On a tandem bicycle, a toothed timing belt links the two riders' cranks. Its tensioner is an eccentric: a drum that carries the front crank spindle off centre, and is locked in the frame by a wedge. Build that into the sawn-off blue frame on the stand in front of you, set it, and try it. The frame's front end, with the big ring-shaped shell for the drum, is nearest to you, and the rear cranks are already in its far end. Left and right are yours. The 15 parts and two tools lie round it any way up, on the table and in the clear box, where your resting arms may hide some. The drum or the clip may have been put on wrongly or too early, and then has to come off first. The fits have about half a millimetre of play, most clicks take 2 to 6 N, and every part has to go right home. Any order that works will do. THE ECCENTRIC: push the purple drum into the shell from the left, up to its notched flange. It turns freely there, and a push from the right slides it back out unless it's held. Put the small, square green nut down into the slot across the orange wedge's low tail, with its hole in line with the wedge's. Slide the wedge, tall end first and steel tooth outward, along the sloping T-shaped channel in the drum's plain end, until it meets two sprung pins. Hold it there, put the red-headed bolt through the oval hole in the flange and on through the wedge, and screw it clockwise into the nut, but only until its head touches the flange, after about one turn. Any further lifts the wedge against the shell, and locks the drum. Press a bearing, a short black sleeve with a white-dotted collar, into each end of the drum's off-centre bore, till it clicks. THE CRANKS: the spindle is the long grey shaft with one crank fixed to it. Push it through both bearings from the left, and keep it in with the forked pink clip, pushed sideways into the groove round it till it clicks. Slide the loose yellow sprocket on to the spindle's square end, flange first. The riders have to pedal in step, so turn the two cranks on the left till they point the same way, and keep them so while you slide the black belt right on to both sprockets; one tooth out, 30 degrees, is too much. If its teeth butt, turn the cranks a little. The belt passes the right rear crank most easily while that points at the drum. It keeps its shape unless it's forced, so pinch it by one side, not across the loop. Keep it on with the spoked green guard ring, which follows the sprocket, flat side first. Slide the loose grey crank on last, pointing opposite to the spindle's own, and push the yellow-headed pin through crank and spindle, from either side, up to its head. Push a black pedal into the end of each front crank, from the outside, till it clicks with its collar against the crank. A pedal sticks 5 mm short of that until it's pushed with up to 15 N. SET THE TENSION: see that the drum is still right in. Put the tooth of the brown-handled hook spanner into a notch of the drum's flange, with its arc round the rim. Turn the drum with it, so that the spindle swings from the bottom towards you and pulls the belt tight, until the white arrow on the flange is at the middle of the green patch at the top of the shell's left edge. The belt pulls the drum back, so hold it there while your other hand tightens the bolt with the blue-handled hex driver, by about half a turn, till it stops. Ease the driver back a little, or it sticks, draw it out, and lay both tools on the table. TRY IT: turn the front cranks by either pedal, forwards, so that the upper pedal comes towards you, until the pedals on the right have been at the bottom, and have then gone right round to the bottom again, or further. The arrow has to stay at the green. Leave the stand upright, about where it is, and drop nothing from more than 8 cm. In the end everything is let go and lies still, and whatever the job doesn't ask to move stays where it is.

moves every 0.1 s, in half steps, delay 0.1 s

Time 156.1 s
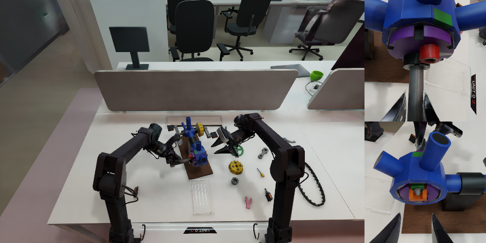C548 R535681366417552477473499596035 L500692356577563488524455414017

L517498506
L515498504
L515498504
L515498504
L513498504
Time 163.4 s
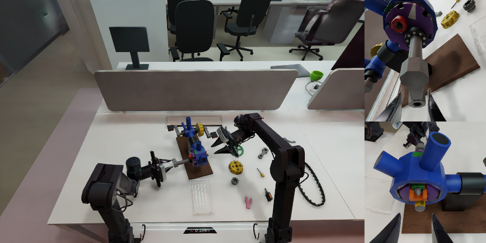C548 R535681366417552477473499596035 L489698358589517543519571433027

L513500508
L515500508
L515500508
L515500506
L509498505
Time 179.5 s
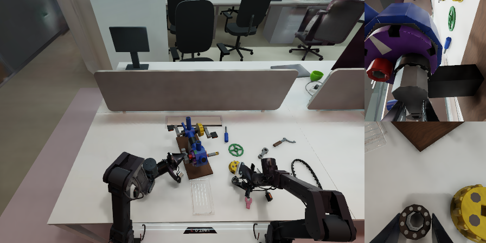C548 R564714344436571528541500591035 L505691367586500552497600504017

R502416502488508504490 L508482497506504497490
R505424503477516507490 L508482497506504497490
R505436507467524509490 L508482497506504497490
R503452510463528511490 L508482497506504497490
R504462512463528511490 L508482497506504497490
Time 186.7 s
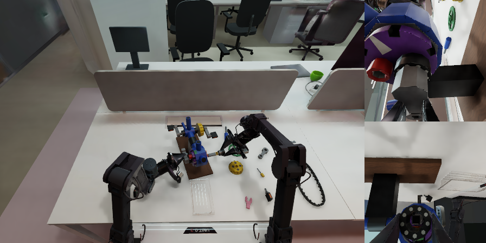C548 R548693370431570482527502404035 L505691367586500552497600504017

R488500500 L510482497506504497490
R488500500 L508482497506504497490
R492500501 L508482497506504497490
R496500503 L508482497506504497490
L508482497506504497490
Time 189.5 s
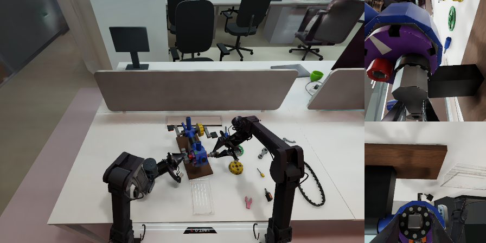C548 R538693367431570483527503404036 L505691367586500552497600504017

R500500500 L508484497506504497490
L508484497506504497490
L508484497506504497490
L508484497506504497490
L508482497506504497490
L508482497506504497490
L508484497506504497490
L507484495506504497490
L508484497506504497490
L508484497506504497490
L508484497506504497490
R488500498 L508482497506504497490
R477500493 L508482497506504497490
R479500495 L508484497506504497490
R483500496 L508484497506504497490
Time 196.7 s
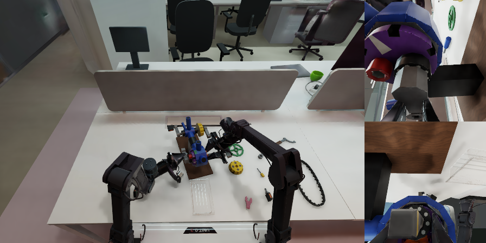C548 R526693364433573486524503403036 L505691367585501552497600503017

R485500496 L509482495508504497490
R485500494 L509482495506504497490
R485500494 L509482495508504497490
R493500497498498502490 L509484495506504497490
R500500500500500500490 L509482495508504497490
R500500498500500500514 L509484495506504497490
R500502498500500500510 L509484495506504497490
R500502498500500500509 L509484495506504497490
L509484495506504497490
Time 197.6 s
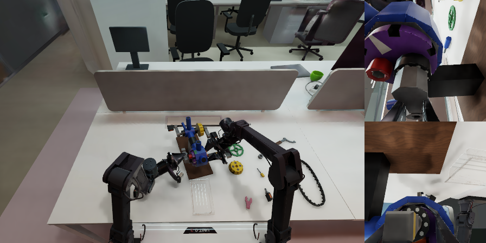C548 R526693364433573485525503403045 L505691367585501552497600504017

L509484495506504497490
L509484495506504497490
R513486506 L509484495506504497490
R525472508 L509484495506504497490
R540460512 L509484495506504497490
R548460513 L509484495508504497490
R536476509 L509484495506504497490
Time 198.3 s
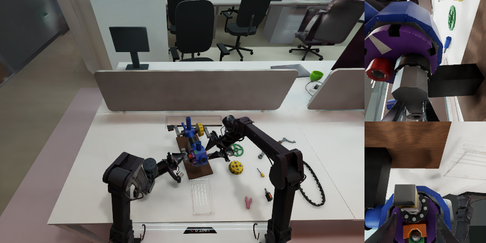C548 R529688364432572485524502403045 L505691367585501552497600504017

R521492505 L509482495508504497490
R508502503 L509484495506504497490
R507502505 L509484495506504497490
R507502505 L509484495506504497490
R507502505 L509484495506504497490
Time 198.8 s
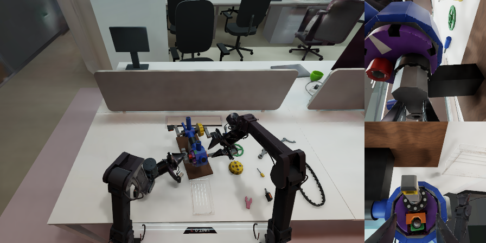C548 R531686365432572485524502403045 L505691367585500552497600504017

R507504505 L509484495506504497490
R505504503 L509484495506504497490
R504504501 L509484495506504497490
L509484495506504497490
L509484495506504497490
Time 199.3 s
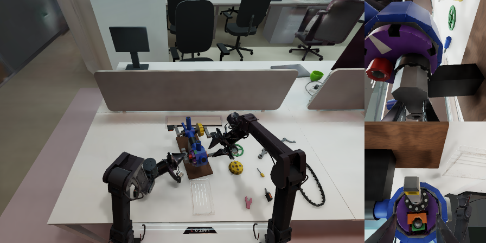C548 R532686365433573486524503403045 L505691367585500552497600504017

L509484495506504497490
L509484495506504497490
R514482502502498500489 L509484495506504497490
R529464504506498499489 L509484495506504497490
R534452483511490492492 L509484495506504497490
R535452461514486486500 L509484495506504497490
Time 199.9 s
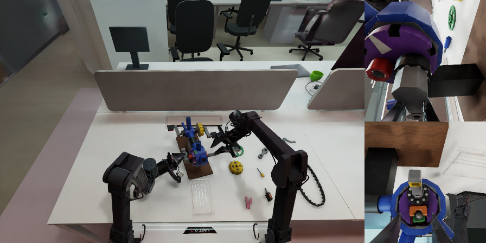C548 R535682366434574487525505403035 L505691367585500552497600504017

R525456438516480484500 L509484495506504497490
R522466428515476482500 L509484495506504497490
R514482441510482484500 L509484495506504497490
R516490441512482482500 L509484495506504497490
R521494434513478480500 L509484495506504497490
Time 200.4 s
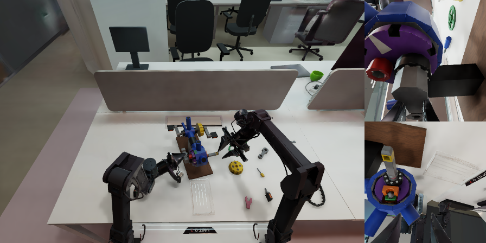C548 R541674353445583487539512409034 L505691367585500552497600504017

R516492445512482484500 L509484495506504497490
R520498444512482484500 L509484495506504497490
R525504438513478480500 L509484495506504497490
R519502449510482484500 L509484495506504497490
R523506450512482484500 L509484495506504497490
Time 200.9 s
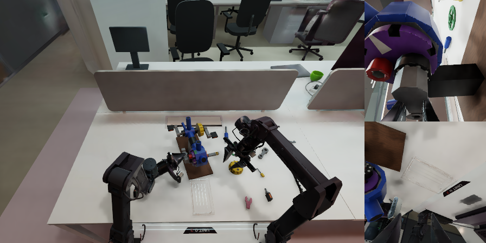C548 R546672339459590488555514418034 L505691367585500552497600504017

R530514443513478480500 L509484495506504497490
R524508456512482484500 L509484495506504497490
R528512457514482484500 L509484495506504497490
R537520450515478482500 L509484495506504497490
R527514464512482486500 L509484495506504497490
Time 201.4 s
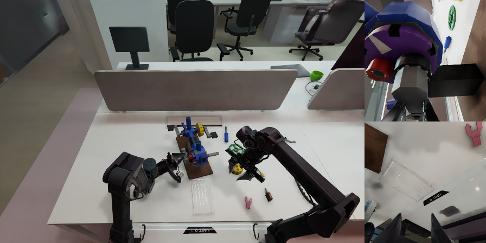C548 R552674328472596491568513428034 L505691367585500552497600504017

R530520469514482484500 L509484495506504497490
R539530460517478479500 L509484495506504497490
R550538454521474477500 L509484495506504497490
R551542462521472477500 L509484495506504497490
R551550472521472479500 L509484495506504497490
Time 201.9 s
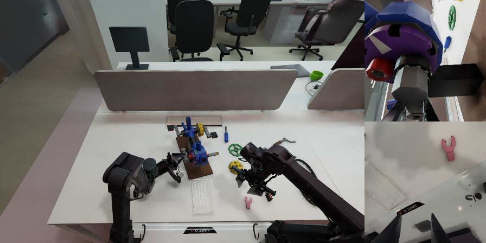C548 R561680316487599499582510443034 L505691367585500552497600504017

R547554477523474478500 L509484495506504497490
R531536489516482486500 L509484495506504497490
R526540498516484487500 L509484495506504497490
R530554500518482485500 L509484495506504497490
R532556497516482486500 L509484495506504497490
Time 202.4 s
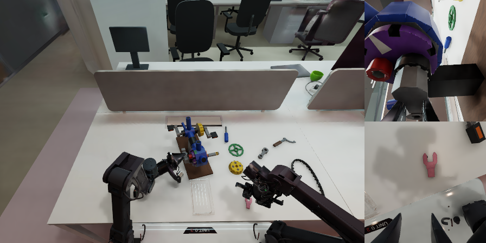C548 R570691311499599511591505460034 L505691367585500552497600504017

R523552507512488488500 L509484495506504497490
R514550512511490492500 L509484495506504497490
R510546513509492493500 L509484495506504497490
R508538511507494495500 L509484495506504497490
R505522509506498497500 L509484495506504497490
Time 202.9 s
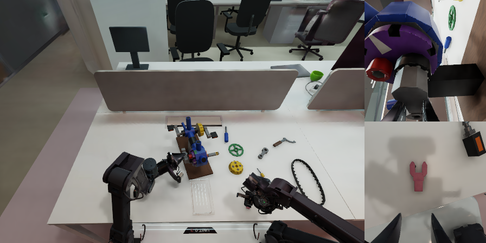C548 R575703310505598517595501469034 L505691367585500552497600504017

R503518510 L509484495506504497490
R504520512 L509484495506504497490
R501520510 L509484495506504497490
R501518508 L509484495506504497490
R501516508 L509484495506504497490
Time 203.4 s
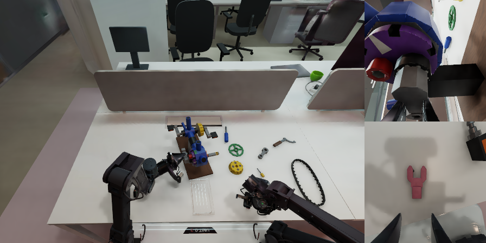C548 R575708311505598518595501469034 L505691367585500552497600504017

R501516508 L509484495506504497490
R501516508 L509484495506504497490
R501512508 L509484495506504497490
R501506506 L509484495506504497490
R501502504 L509484495506504497490
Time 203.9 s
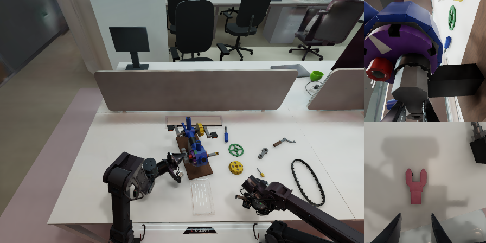C548 R576711312505598519595501469034 L505691367585500552497600504017

L509484495506504497490
L509484495506504497490
L509484495506504497490
L509484495506504497490
L509484495506504497490
L509484495506504497490
L509484495506504497490
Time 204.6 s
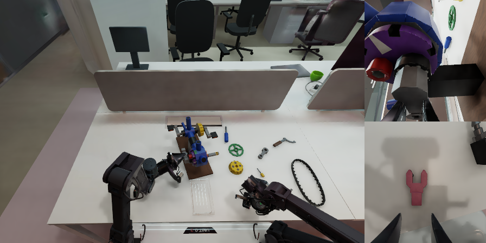C548 R576711313505598519595501469034 L505691367585500552497600504017

L509484495506504497490
L509484495506504497490
L509484495506504497490
L509484495506504497490
R499518504 L509484495506504497490
R499532508 L509484495506504497490
R497536508 L509484495506504497490
R495524509 L509484495506504497490
R497518507 L509484495506504497490
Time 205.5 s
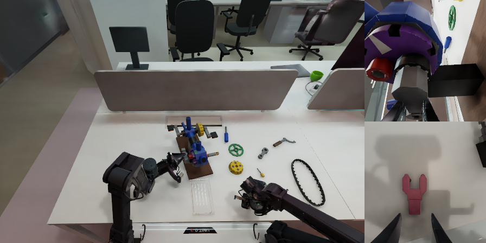C548 R576716313506598519595500469034 L505691367585500552497600504017

R497516507 L509484495506504497490
R499516504 L509484495506504497490
R499516504 L509484495506504497490
R498516502 L509484495506504497490
R496514503 L509484495506504497490
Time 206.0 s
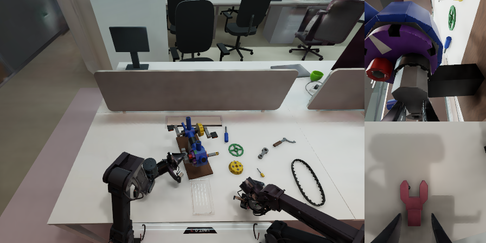C548 R576720315506598519595500469034 L505691367585500552497600504017

R496510503 L509484495506504497490
R496506503 L509484495506504497490
R496502501 L509484495506504497490
R496500499500500502467 L509484495506504497490
R496500499500500502467 L509484495506504497490
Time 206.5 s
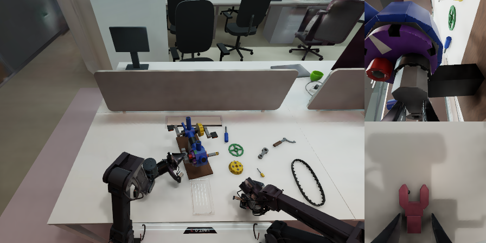C548 R576722315506598520595500469027 L505691367585500552497600504017

R498500498500500500480 L509484495506504497490
R498500498498500500483 L509484495506504497490
R498500498498500500483 L509484495506504497490
R500500498500500500483 L509484495506504497490
L509484495506504497490
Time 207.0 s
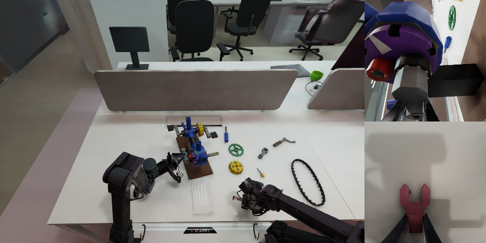C548 R576722315506598520595500469018 L505691367585500552497600504017

L509484495506504497490
L509484495506504497490
L509484495506504497490
L509484495506504497490
L509484495506504497490
L509484495506504497490
L509484495506504497490
L509484495506504497490
L509484495506504497490
L509484495506504497490
L509484495506504497490
L509484495506504497490
R500474500 L509484495506504497490
R500446500 L509484495506504497490
R492436499499498506490 L509484495506504497490
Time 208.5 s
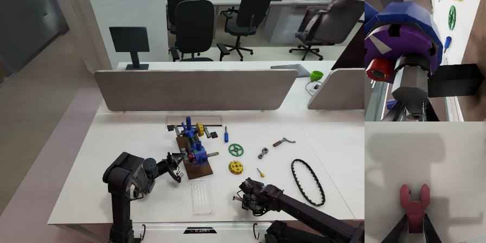C548 R576719315506598520595500470018 L505691367585500552497600504017

R487444494496494511490 L509484495506504497490
R471456494493490523490 L509484495506504497490
R455462498495486533490 L509484495506504497490
R441466511498488541490 L509484495506504497490
R432468520500490544490 L509484495506504497490
